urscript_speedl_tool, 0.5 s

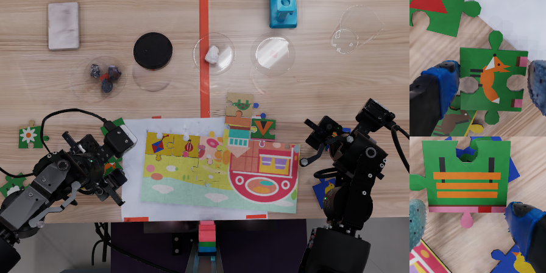R 259 809 75, 13 98 18, 79 0 -61, 51. L -185 811 37, 16 98 13, 65 -1 -76, 43. Camera 848, 0 99 11, 100 0 0

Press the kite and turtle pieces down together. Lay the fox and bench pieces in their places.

speedl(in_tool([-0.081, -0.078, -0.018, 0.20, 0.01, -0.75]), a=5) # right
rq_move(129) # right
speedl(in_tool([0.230, 0.107, 0.057, -0.26, 0.01, 1.02]), a=5) # left
rq_move(149) # left
